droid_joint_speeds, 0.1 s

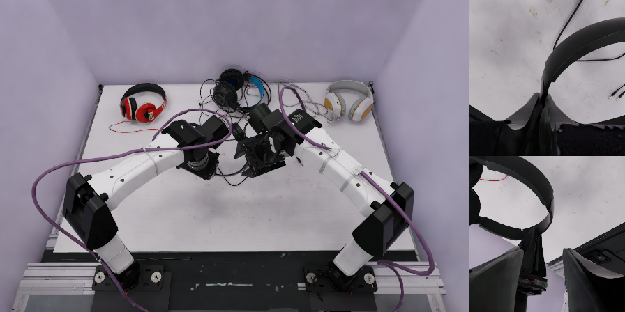R joints 41 92 94 -69 -1 106, 256 -28 225, 27 26 -93, -85 -38 -36, 42. L joints -45 96 88 -71 -16 -108, 265 68 163, 33 7 -94, 86 -43 26, 5. Camera -176 -17 949, 53 2 -85, 1 -100 -1

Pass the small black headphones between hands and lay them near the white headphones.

[0.00, -0.01, -0.03, 0.03, -0.03, 0.02, 0.55, -0.03, 0.00, 0.00, -0.02, -0.02, -0.06, 1.00]
